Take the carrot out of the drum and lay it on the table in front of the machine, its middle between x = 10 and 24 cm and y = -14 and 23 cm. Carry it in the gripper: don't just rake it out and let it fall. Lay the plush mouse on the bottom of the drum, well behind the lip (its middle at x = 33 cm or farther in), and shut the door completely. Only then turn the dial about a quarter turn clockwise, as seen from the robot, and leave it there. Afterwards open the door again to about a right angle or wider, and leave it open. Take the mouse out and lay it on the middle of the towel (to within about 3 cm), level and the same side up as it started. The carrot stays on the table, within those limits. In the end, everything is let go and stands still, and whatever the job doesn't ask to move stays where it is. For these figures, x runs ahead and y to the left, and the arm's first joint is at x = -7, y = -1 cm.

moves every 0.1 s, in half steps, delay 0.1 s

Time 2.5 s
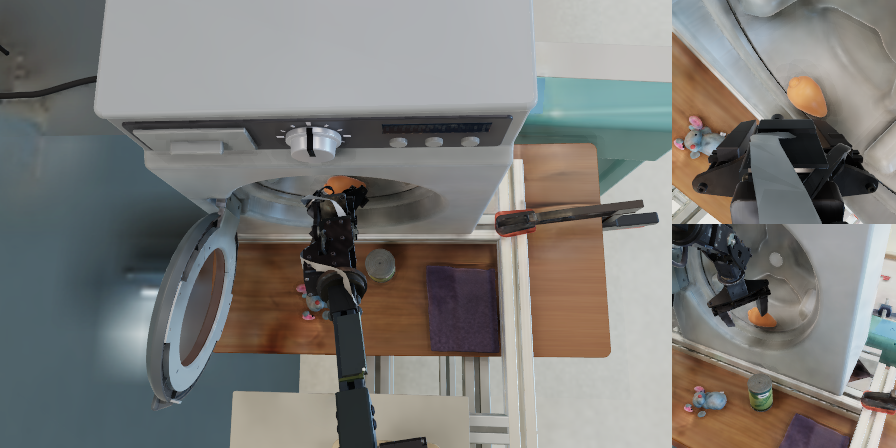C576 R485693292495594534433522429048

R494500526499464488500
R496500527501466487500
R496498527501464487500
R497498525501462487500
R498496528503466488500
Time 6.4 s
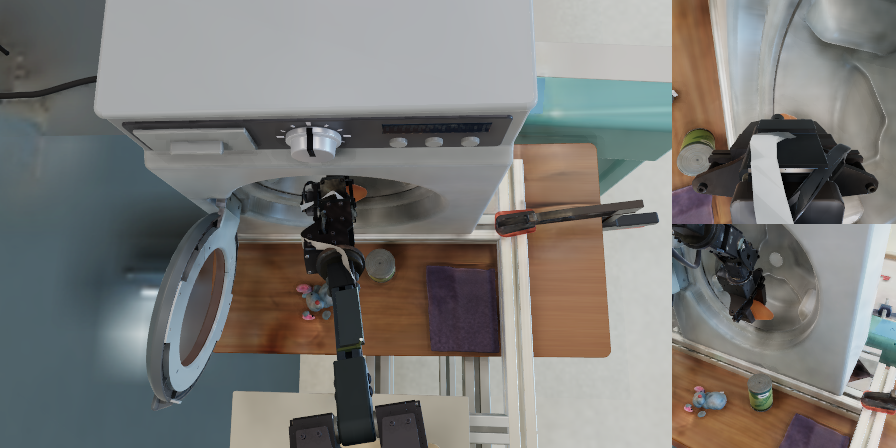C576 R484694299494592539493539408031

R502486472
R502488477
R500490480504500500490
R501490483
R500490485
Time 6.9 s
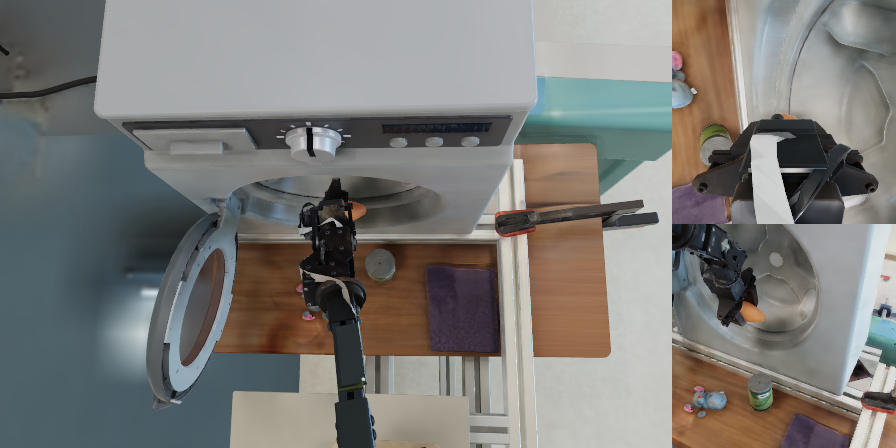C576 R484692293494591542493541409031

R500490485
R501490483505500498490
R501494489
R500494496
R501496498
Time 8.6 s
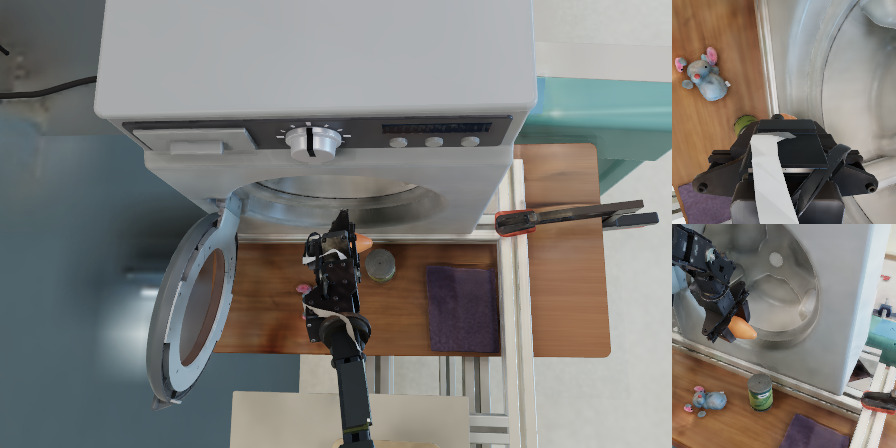C576 R486692282496593537485536408031

R530524454481520502490
R529530461481520502490
R533542458478526505490
R529538463480522504490
R528544464480522504490
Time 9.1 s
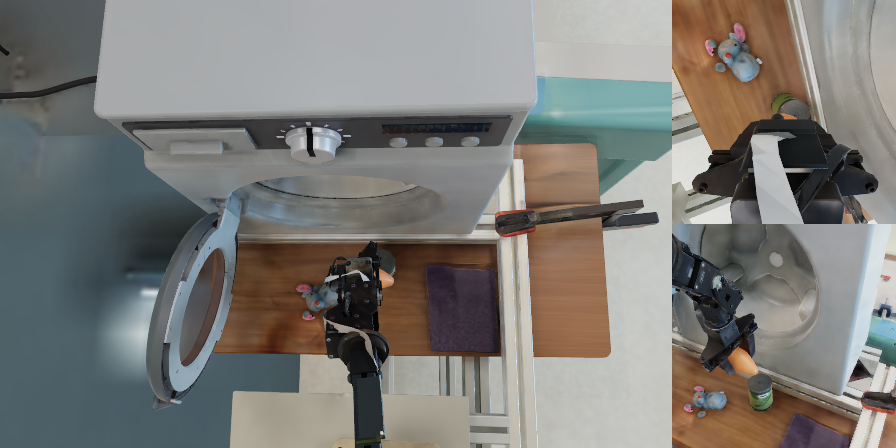C576 R493699272499597524469523408031

R529558463476526504490
R527552466479524503490
R522556471483520503490
R521560474485518504490
R519560474483518503490
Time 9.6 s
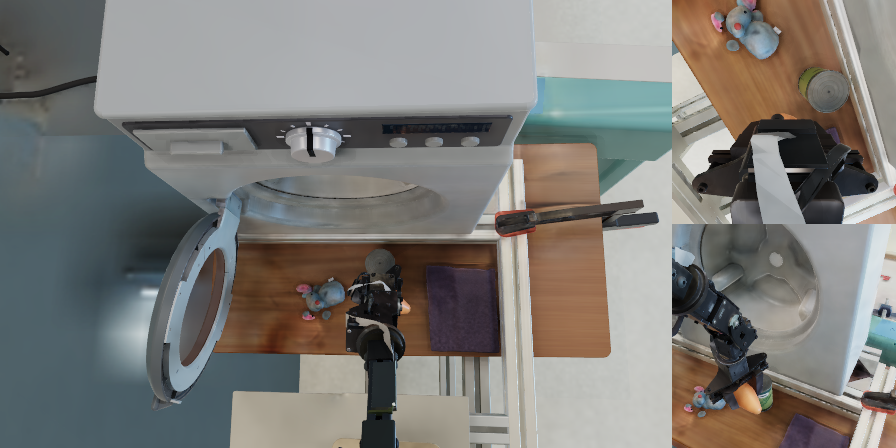C576 R499711264500599510454509412031

R516548479486514502490
R510540487491508500490
R506536492496506500490
R502532492495504502490
R502528492495504502490
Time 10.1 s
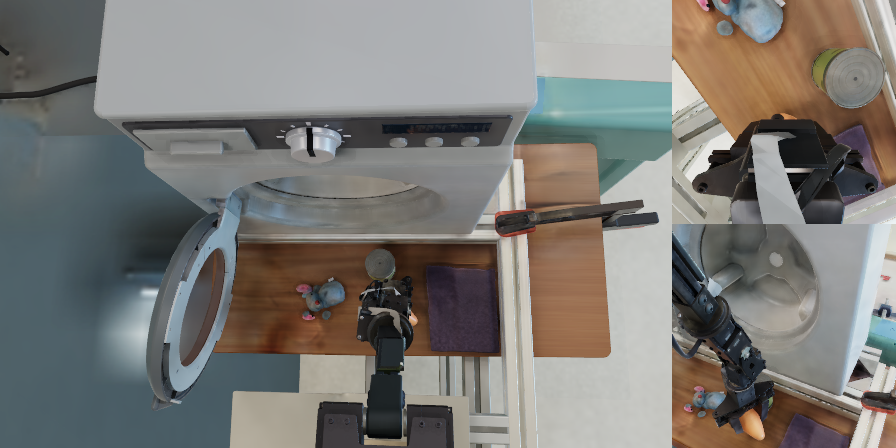C576 R501721262500600504448504415031

R503522495
R502514496
R502514496
R503516499
R503520499
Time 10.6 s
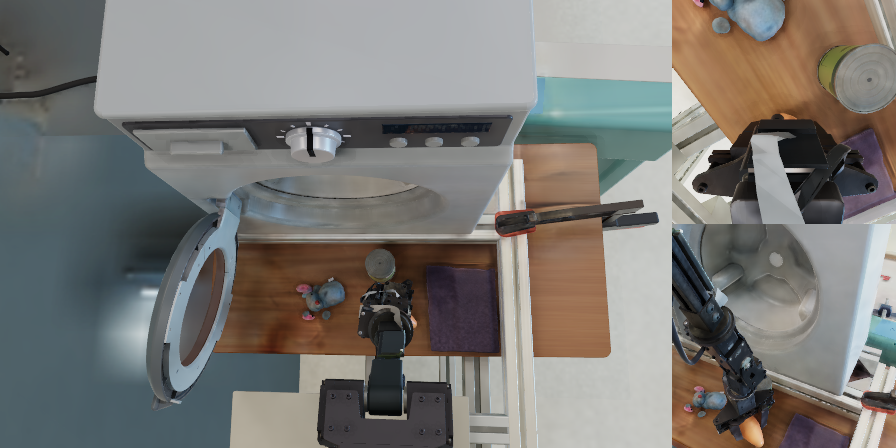C576 R501724261500600503447503415031

R503516499
R503510499497502501518
R502506501499504502518
R503504499499502502513
R503504499
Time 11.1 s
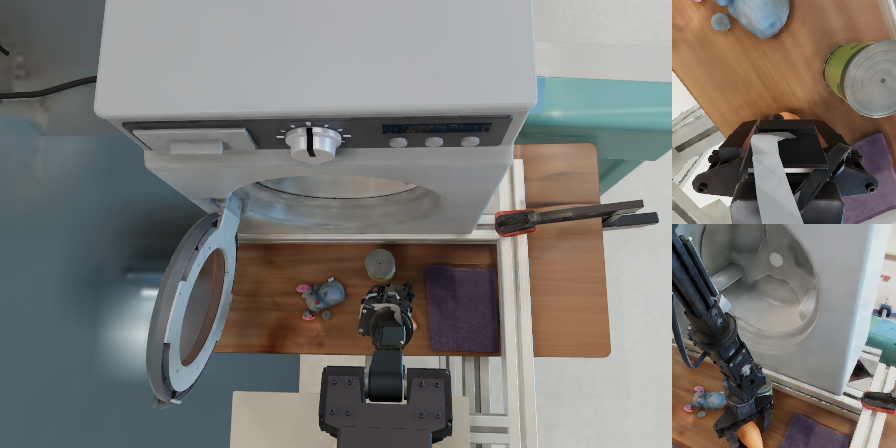C576 R501727260500600502447502415046

R504504500
hold
hold
hold
hold
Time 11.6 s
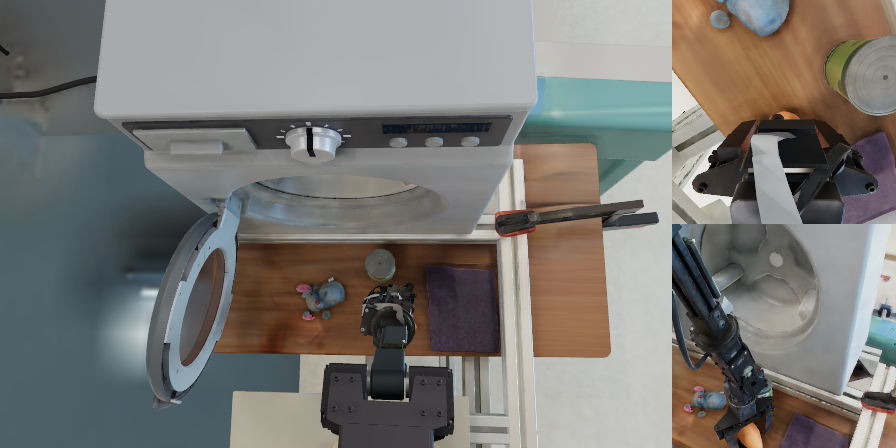C576 R501727260499600502446501416047

hold
hold
R499464502500494500500
R498428499500488500500
R491406509504480502500
R483400518505474503500
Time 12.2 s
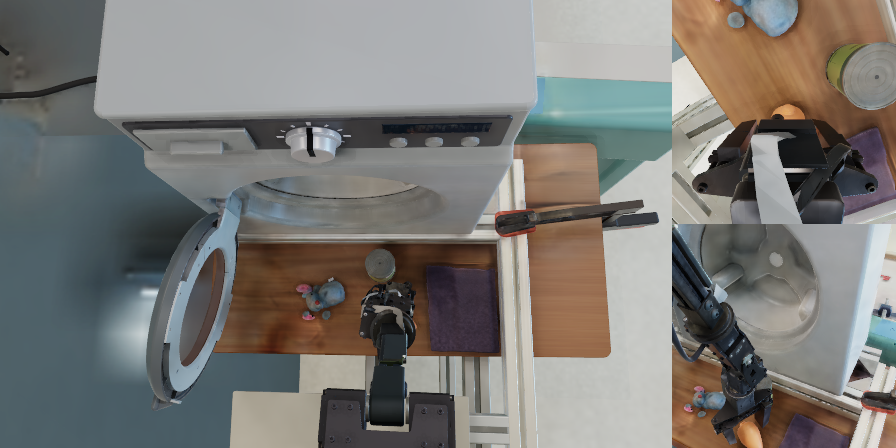C576 R501720259498600499451498413047

R467426524505468503500
R453448531506464501500
R443470528503460504500
R438482529505458504500
R440494525502462505500
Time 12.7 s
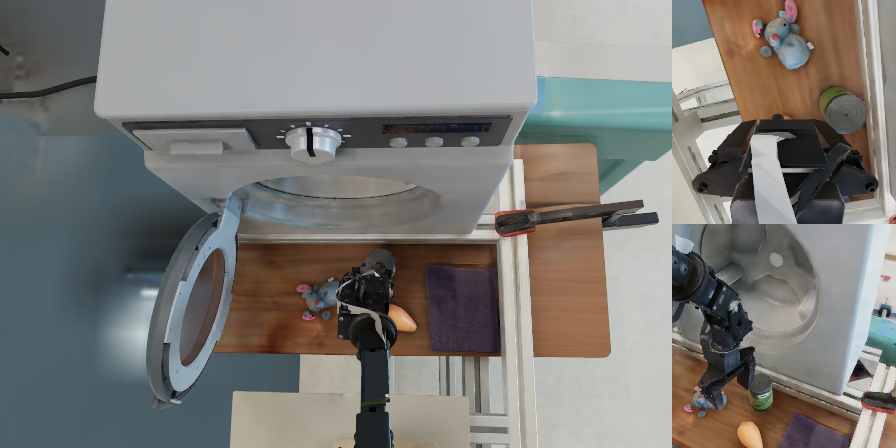C576 R494707263495600499472497404047

R442500521499462506500
R449512518499464506500
R456520515499464506500
R468530507499466506500
R480536504499472506500
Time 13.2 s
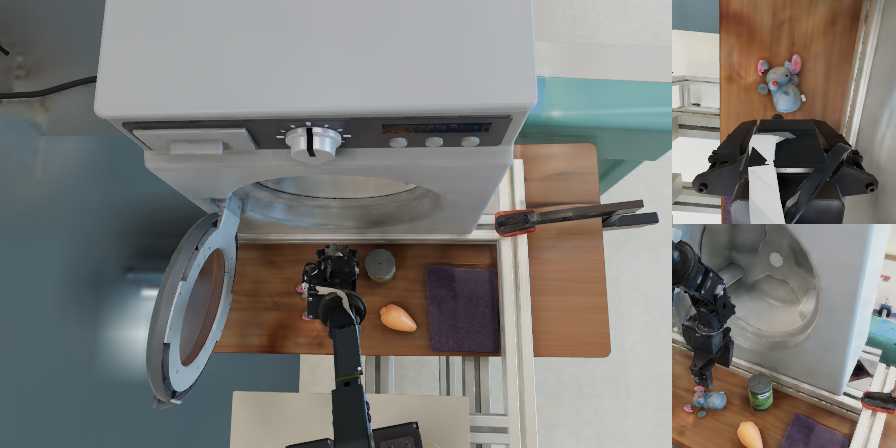C576 R481709270489599498508499400047

R487530505500480504500
R493524501498484504500
R495520502500486504500
R496518503501490503500
R497516501499492502500
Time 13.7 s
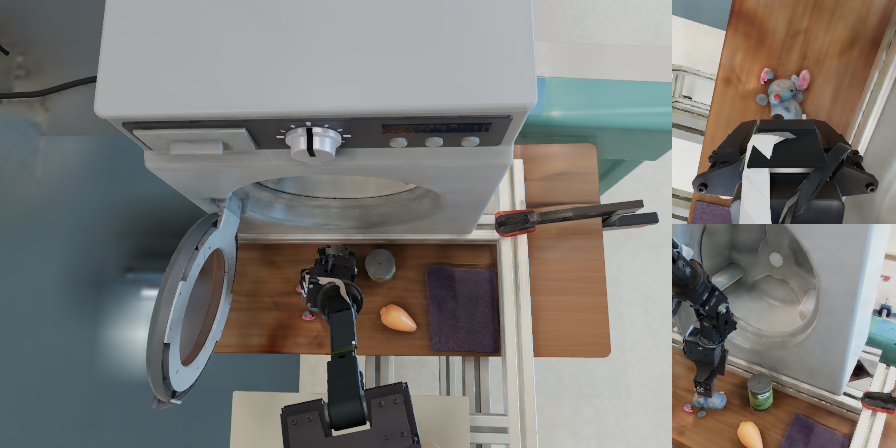C576 R479715270485599495524499403047

R497514501499492502500
R498514504502492501500
R496514503501490503500
R496510500499492502500
R496502503
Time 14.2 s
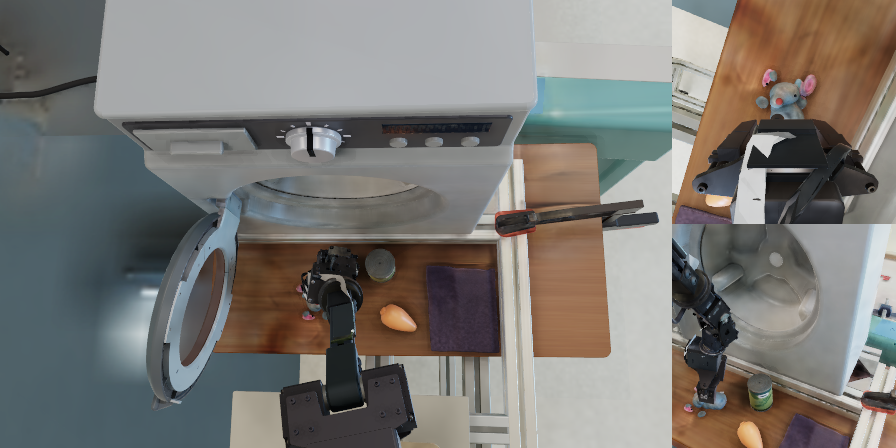C576 R478719270483598493532499405047

R498500504
R498498504
hold
R498498504
hold
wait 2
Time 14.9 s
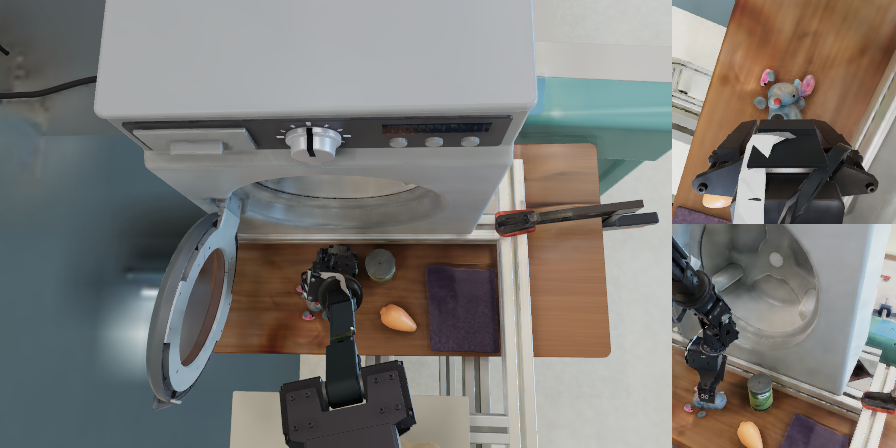C576 R478720270483598494533499405047

hold
R501518494500508500500
R502536492500514500500
R500542487498510499500
R497540488
R498530490
R499522493
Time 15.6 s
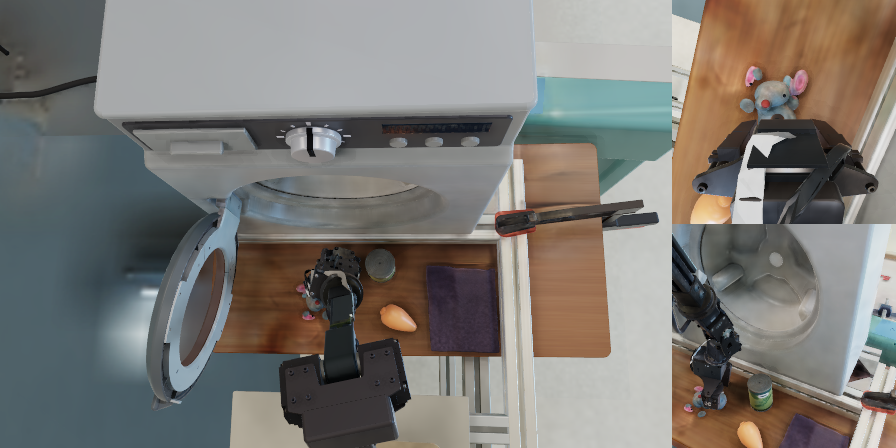C576 R478726272483599498526503403047

R499512493496500498466
R498506495498500499466
R498502495498500499478
R498502495498500499482
R499500497500500500482
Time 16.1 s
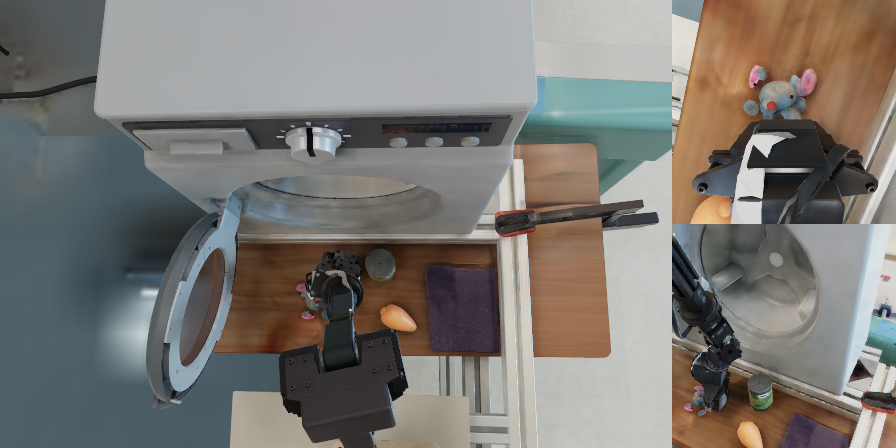C576 R478728271483599497526501403031

R498502495498500499482
R499474493
R502444492
R503410488
R502384490
R503422495
R503470504
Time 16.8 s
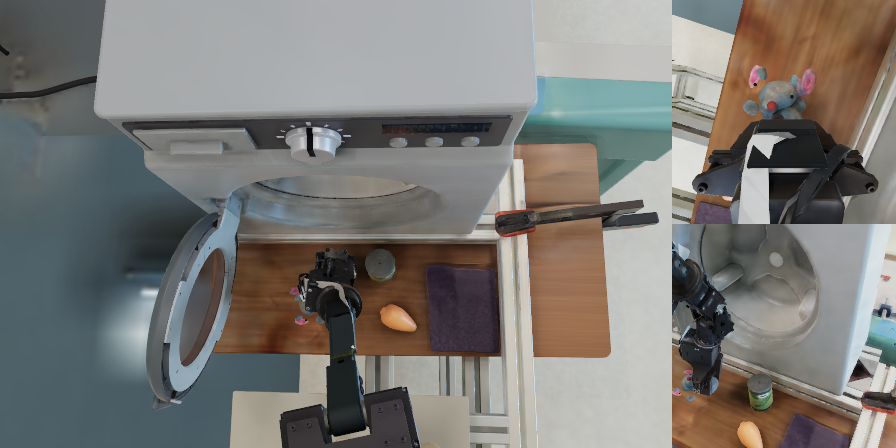C576 R478712269483599496526500403031

R504494497
R505500494
R504500495
R504500495
hold
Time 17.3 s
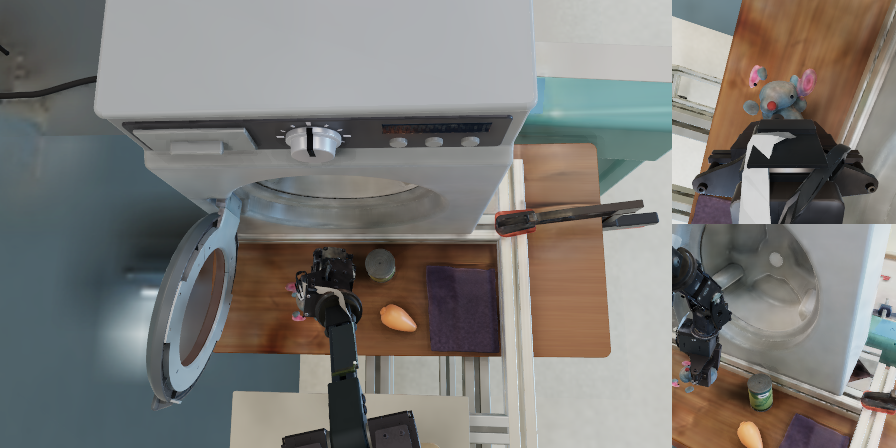C576 R478710269483599498526502404031

hold
hold
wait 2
R503488508504516502490
R508476517510532502490
R509472524513538501490
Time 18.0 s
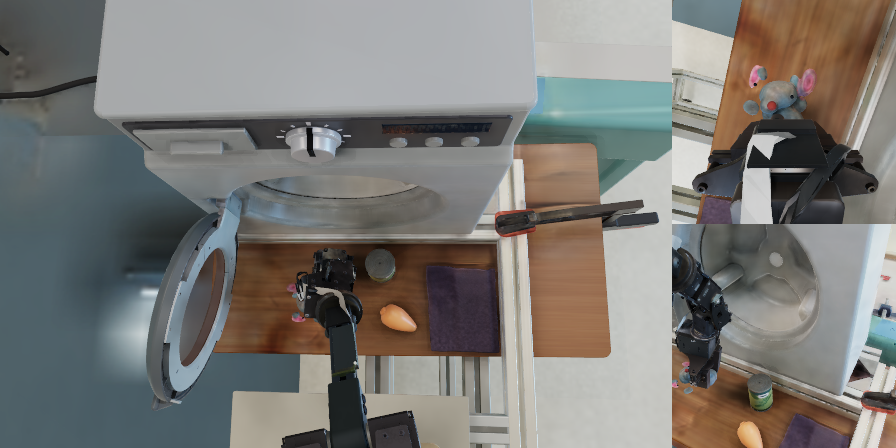C576 R478710268483599497520501402031

R510466527515538500490
R511468527517536501490
R511468527519536502490
R512468526517538501490
R511468527517536501490
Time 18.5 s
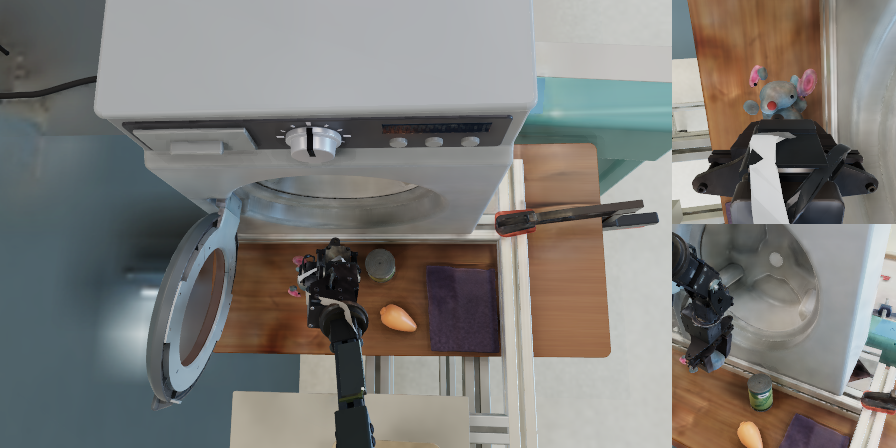C576 R480703273484598513485510402031

R510470527516536503490
R511470529516536503490
R511472529515536505490
R510470531515538507490
R509474533512538508490
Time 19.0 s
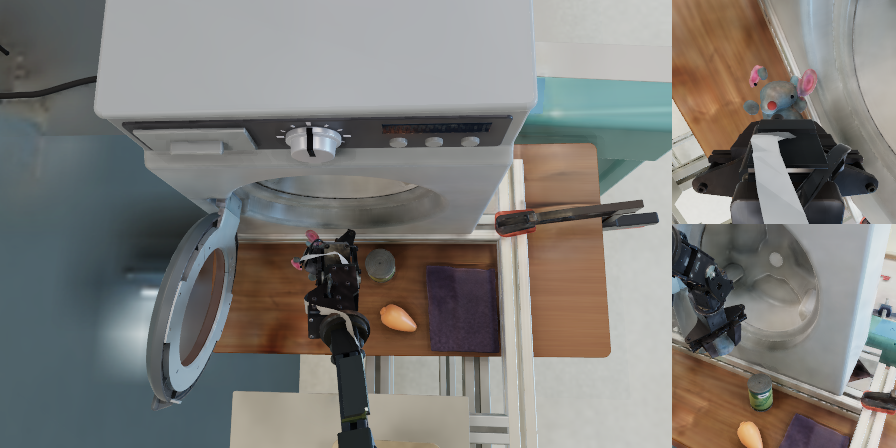C576 R483698277489596525452517414031

R507476536512538508490
R509478542512538508490
R507482543508536511490
R507488543506536511490
R508492544502536510490
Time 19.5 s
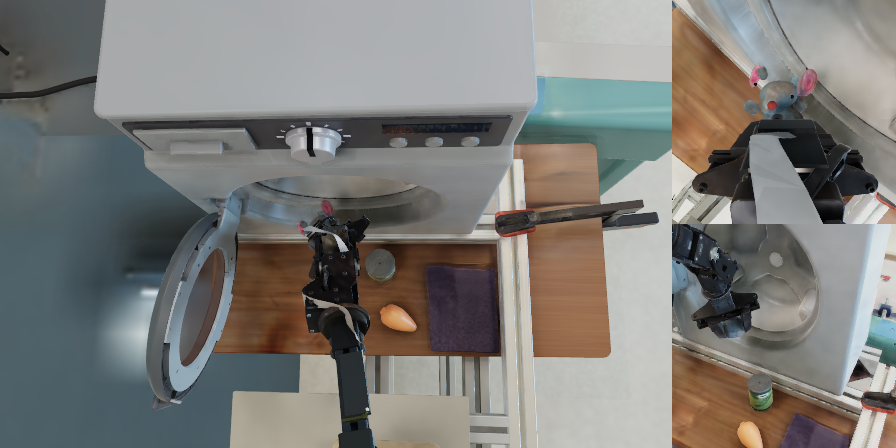C576 R485693284493594535424518437031

R507500545498536510490
R506504545496536514490
R504510544494536513490
R506512545494538513490
R505518546492536512490
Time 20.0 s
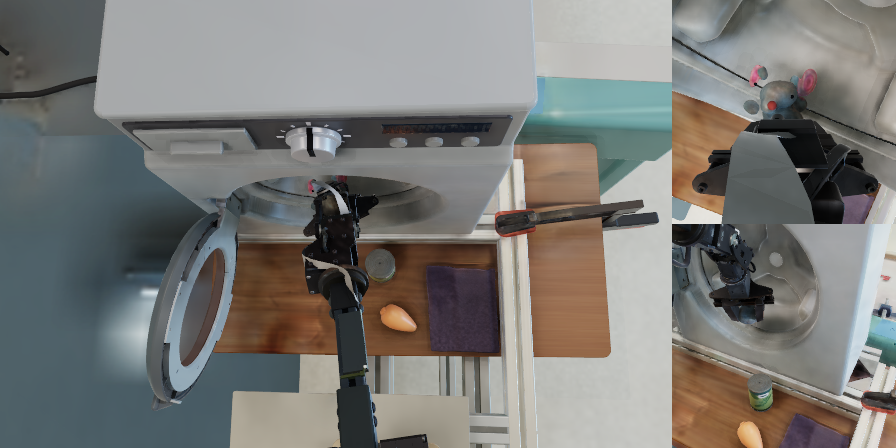C576 R486693293495594534406507466031

R506522545490534511490
R505514531495520506490
R506518520495510502490
R503520517495508502490
R503522517495506502490
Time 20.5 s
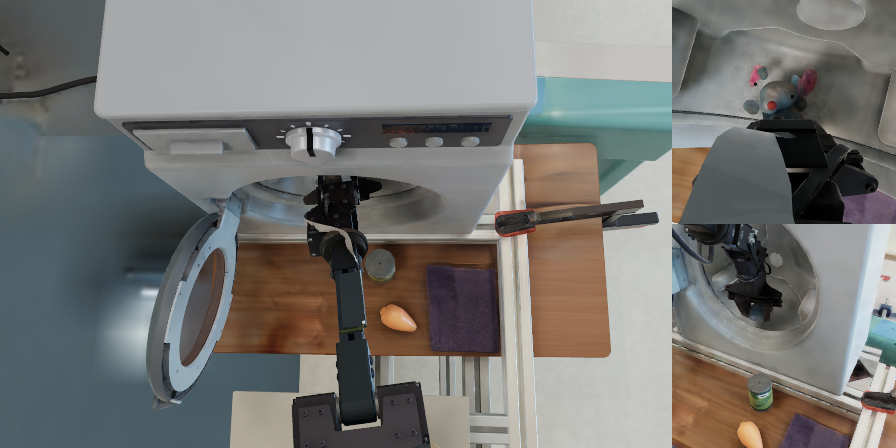C576 R486698300495596528401500485031

R505520513493506501490
R502514514496506500490
R501512512
R502512510497500501490
R502514510496500500490
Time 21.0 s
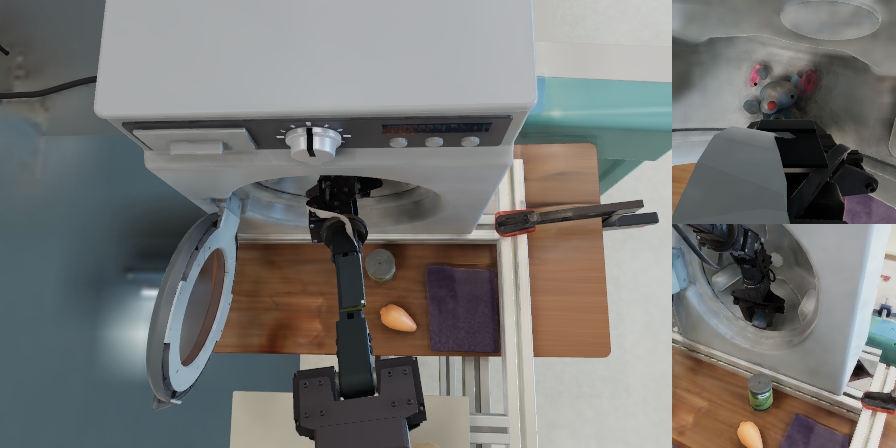C576 R486702302496597523401499489031

R500510509
R501506507500502500518
R502504505500500500518
R504504506502500501513
R504504506
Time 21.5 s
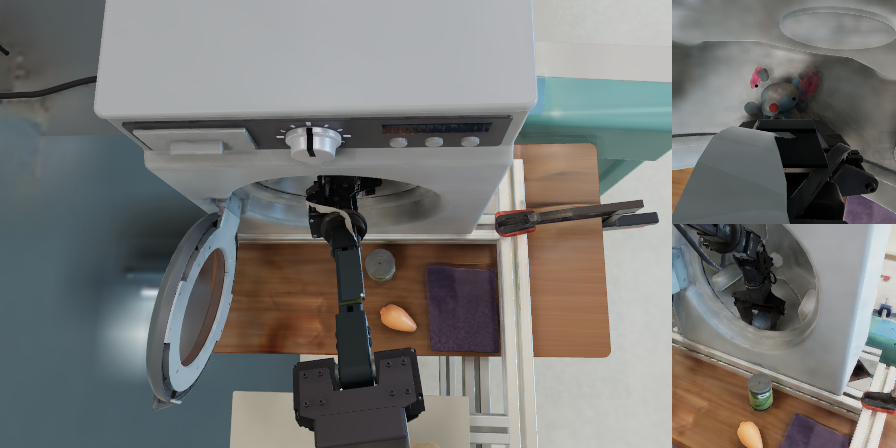C576 R486703302496598521401499489046

R502504505
R503504504
R501502503
hold
hold
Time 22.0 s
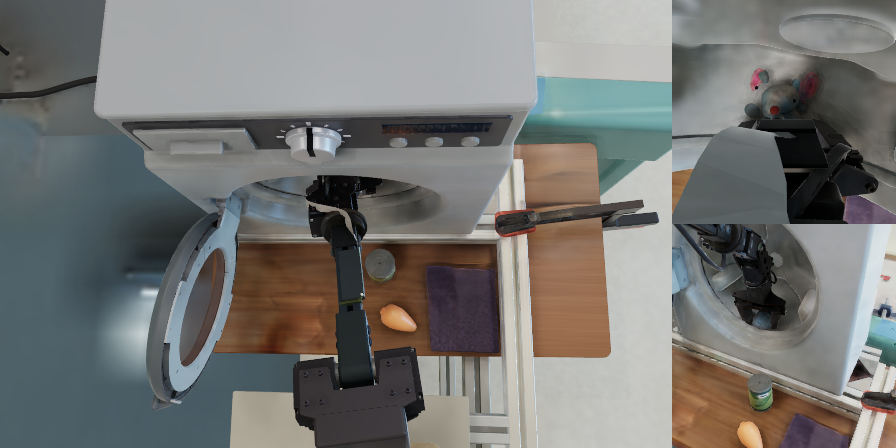C576 R486703303496598521401499489047

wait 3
R500470491508500502500
R498440481519500502500
R490422451522500504500
R479408422522498504500
R464410411514490502500
R454414410510482502500
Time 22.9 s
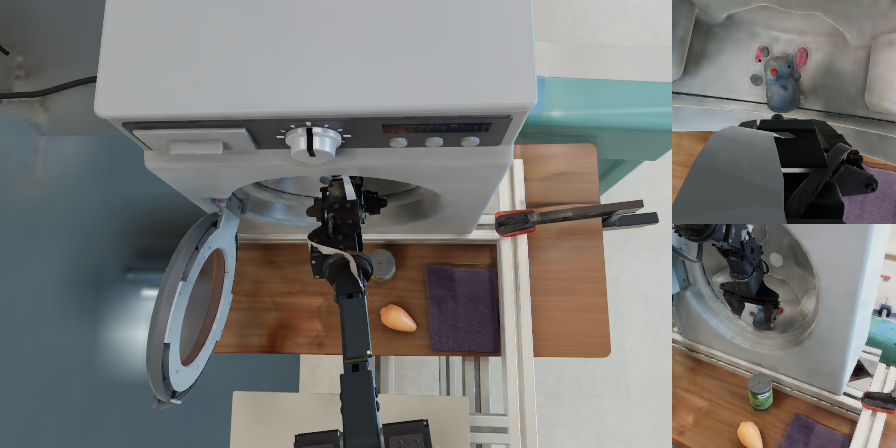C576 R487691293495595532400498491047

R444414412503474499460
R440414417499468497460
R433412422498462495473
R433412422496460494493
R431412426496458494500
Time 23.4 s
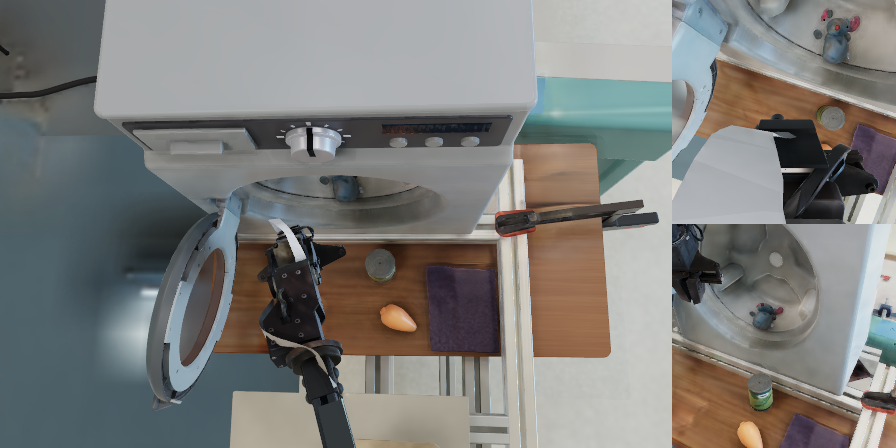C576 R474674272491597524405499470004

R431410430496456494500
R428412431496456494500
R427416435494456495500
R421420437494456495500
R415424441494456495500
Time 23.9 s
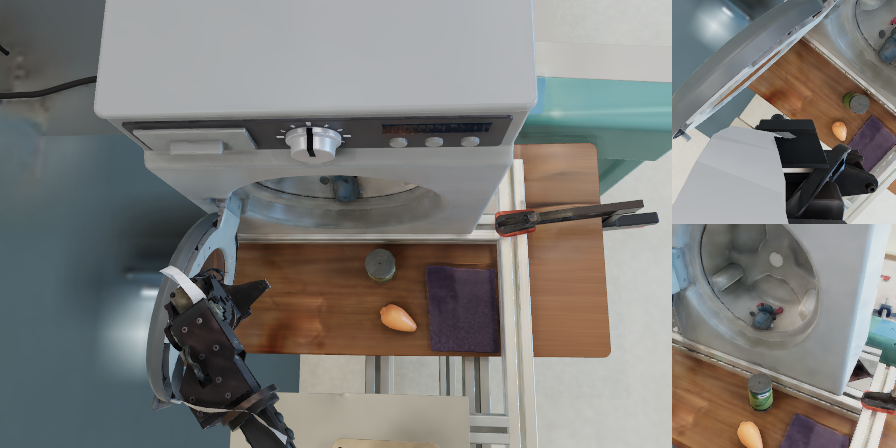C576 R459654256491599512420500440004

R417444457494462495500
R421468476495472496500
R424476482495476496500
R449484485497484496500
R450502494499488497500
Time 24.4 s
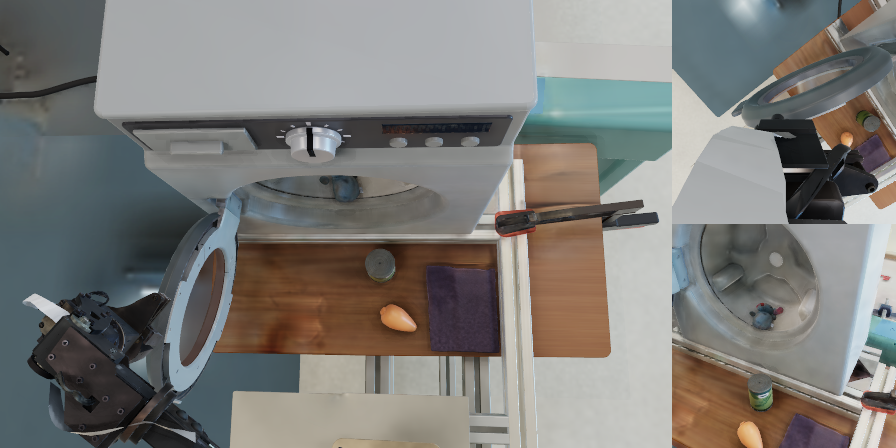C576 R441643250494600504437499423004

R443518504497488496500
R440524505498486495500
R456516499499490497500
R477520493500494500500
R491522491
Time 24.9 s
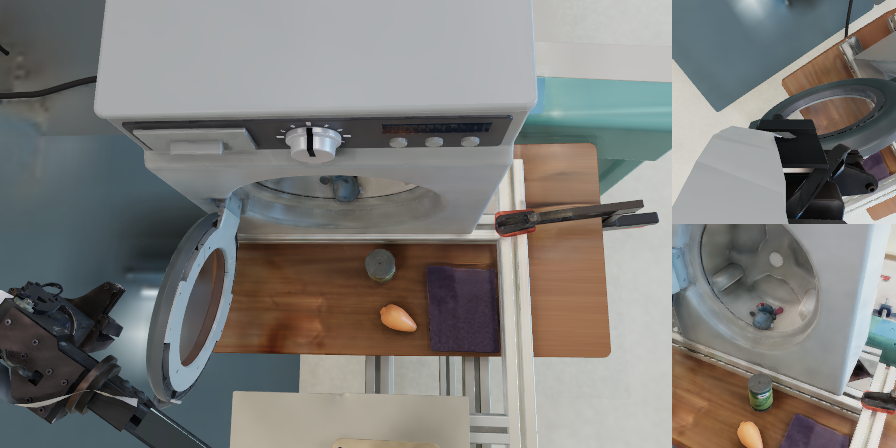C576 R429648253497600501442499419004

R495524491
R497520488
R499512488
R498510490
R496508489
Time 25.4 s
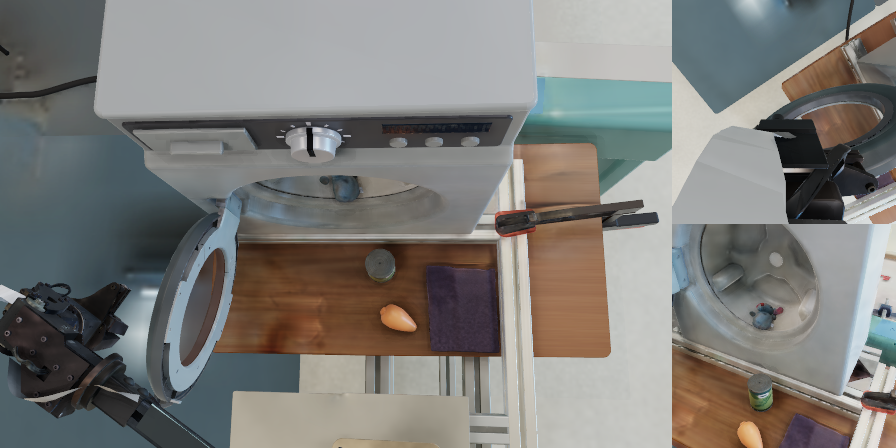C576 R429654253497600502442499419004

R497508488
R496508489
R497504488
R498498490
R497496488
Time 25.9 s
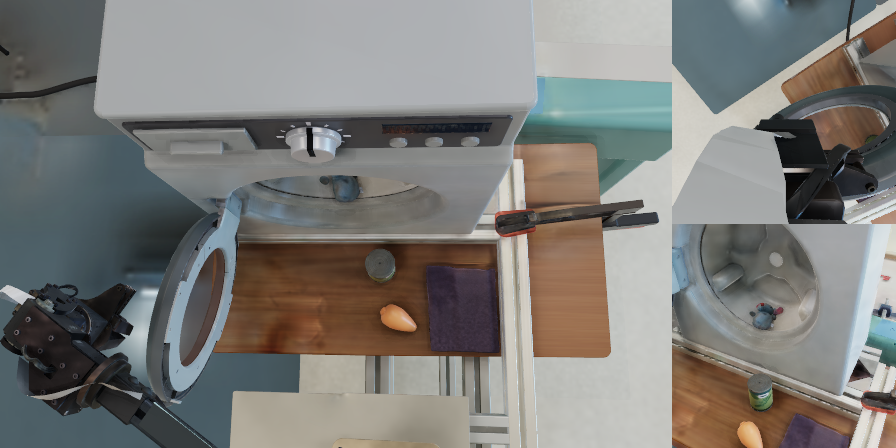C576 R428657253497600501442499419004

R497494488
R496494489
R496494489502494501500
R496494489
R497496492
R500498496
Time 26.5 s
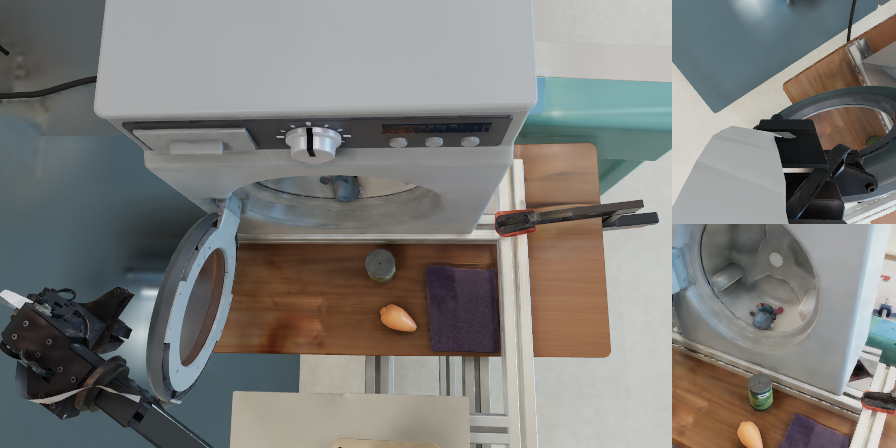C576 R428657252497600501443499418004

hold
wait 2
R528498491502502501500
R557498482502506501500
R570496482501510503500
R572494483503510504500
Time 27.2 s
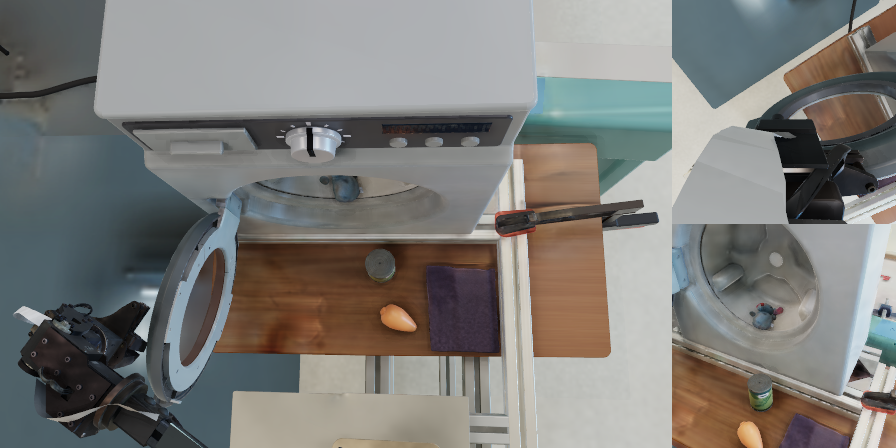C576 R434658248497600501443500418004

R569496490502512501500
R568496496503516504500
R574498502503520504500
R572498503503520504500
R571496509504526506500
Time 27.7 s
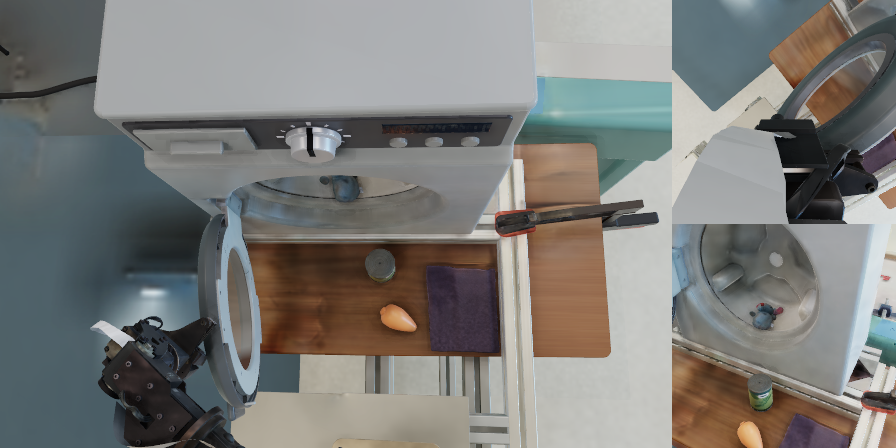C576 R450657246496600504434500425004

R573498514506530507500
R559498514506526507500
R559498521509528509500
R565498526511534510500
R569498532513538510500
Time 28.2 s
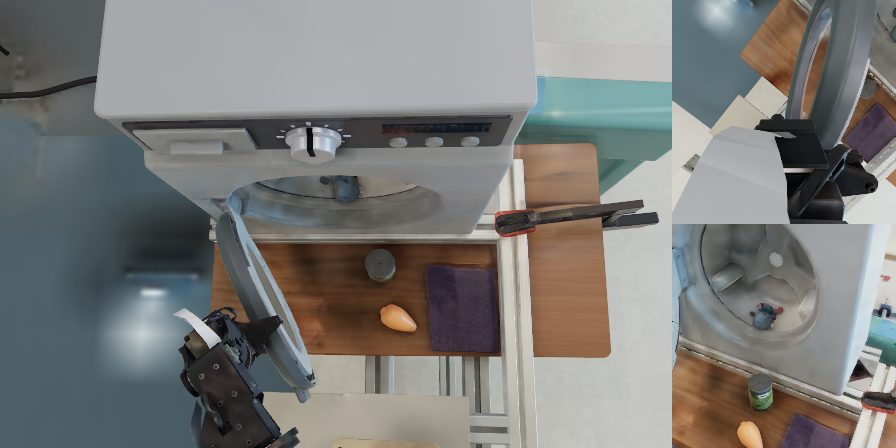C576 R466657249492599512419501441004

R563498536515536511500
R560498537517536510500
R558498540517536510500
R554498545520534509500
R555498548523534508500
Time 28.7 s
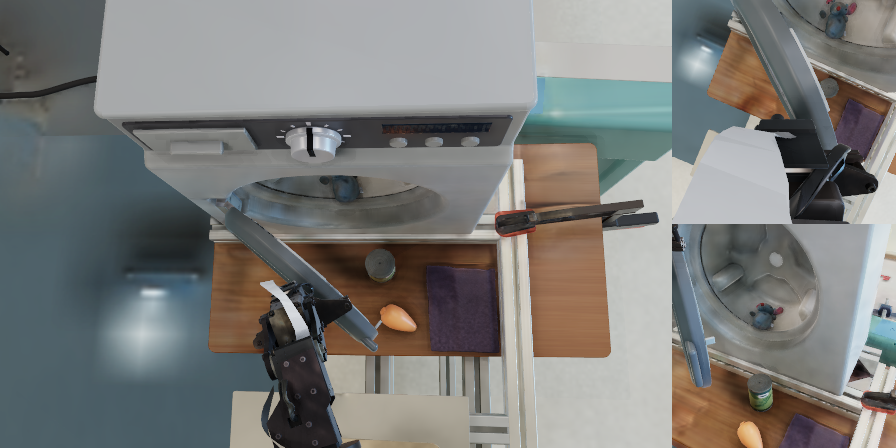C576 R480657258490595529406501467004

R552498553524530509500
R552498559525530507500
R545502559522524506500
R533506553517518506500
R525510545513516506500
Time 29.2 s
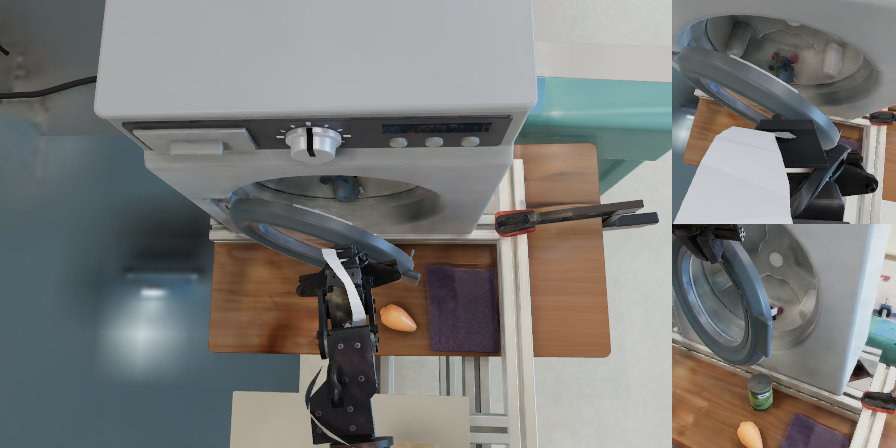C576 R491655271494584554401500488004

R519510531507510503500
R515510525503508504500
R511510525503508504500
R511510525503506504500
R508508521
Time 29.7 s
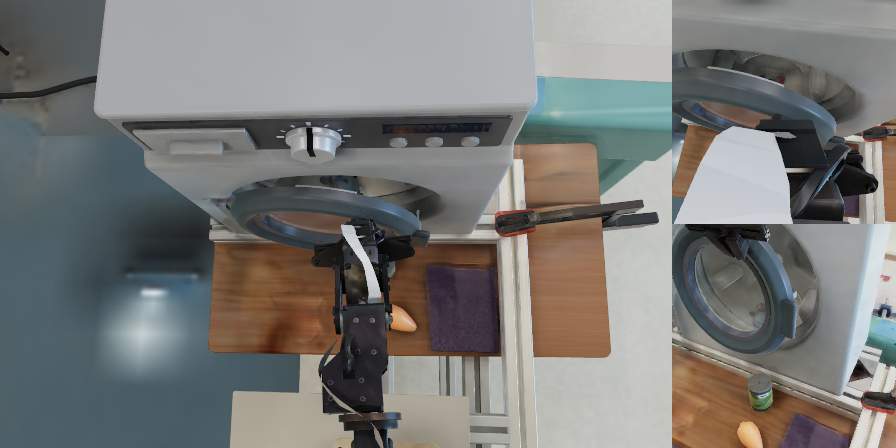C576 R494656278496580560400500494004

R507506519501506503500
R507504514
R507504512
R508504515501504503500
R509504518504504502500
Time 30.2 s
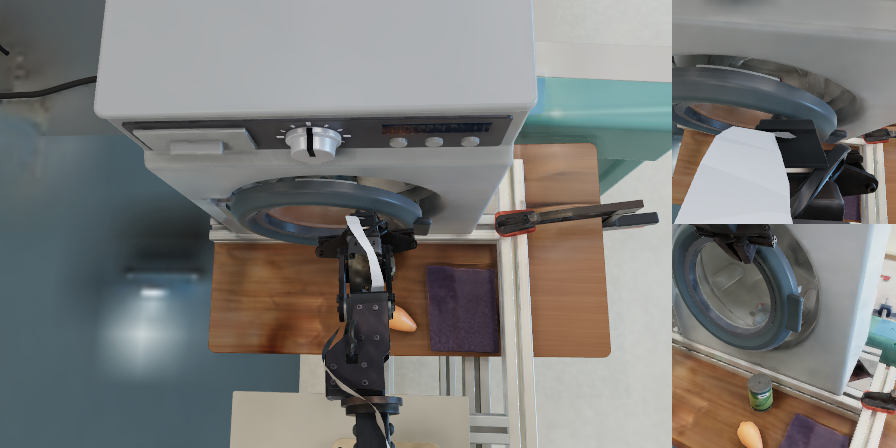C576 R495659281497580560400500495004

R507502514503504504500
R505500509
R505500509
R505502509
R506500507
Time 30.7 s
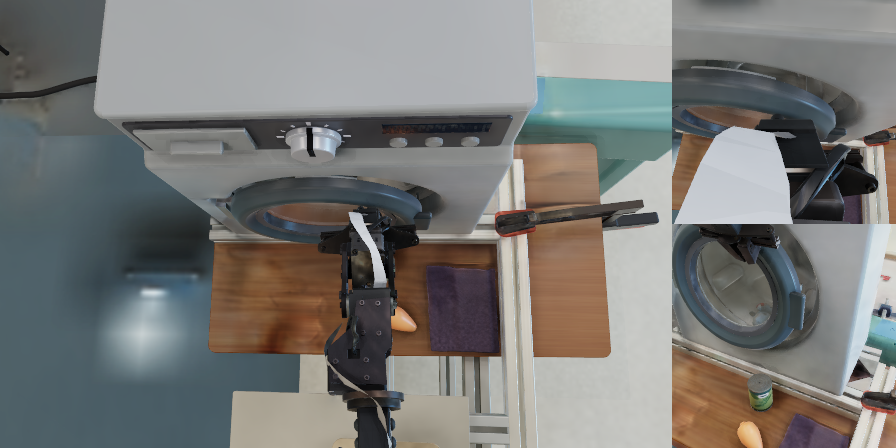C576 R495659282497579561400499496004

R503500508
R503500508
R504500506
R504500506
R504500506
R504500506
R504500506
R505500504
R504500506
R500480491517500501500
R494460475533498500500
R489446471542496504540
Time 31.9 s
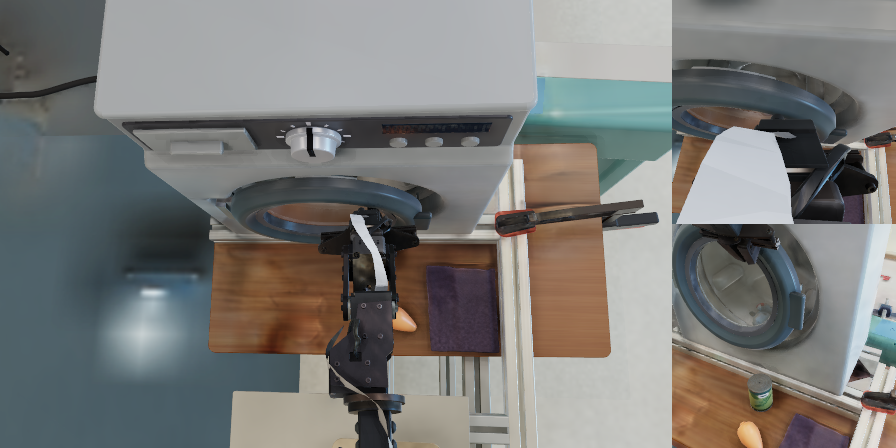C576 R495658282496576565400499496004

R486444469540494508540
R483454475536492508531
R482454483536492508512
R482456487538492509500
R484460488537492506500
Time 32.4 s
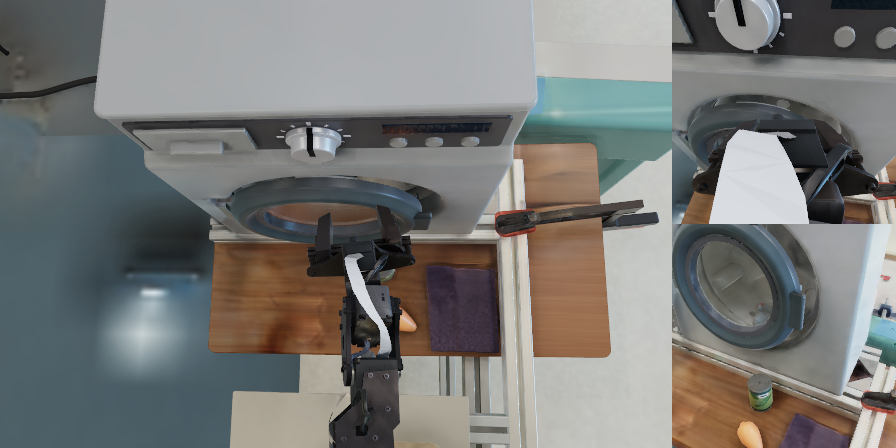C576 R493644279489546588401495490046

R487464490538498504500
R485468493536500503500
R479470493532504502500
R479470493531508499500
R476468495523516498500
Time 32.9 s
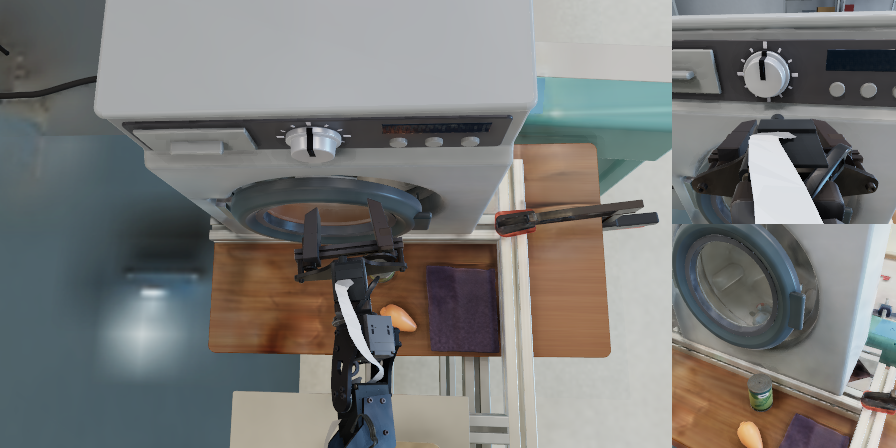C576 R491634279492513599400498493047

R470462497515522500500
R469474510508508502500
R475484521505496503500
R488494525
R493494521
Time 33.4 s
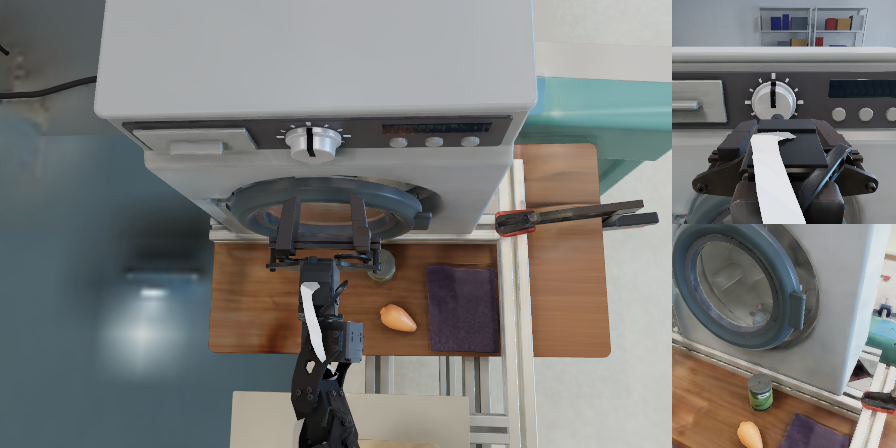C576 R487629280504503600400499504047

R494494517502500501500
R495494515
R495496515
R498494514503500499500
R500494513
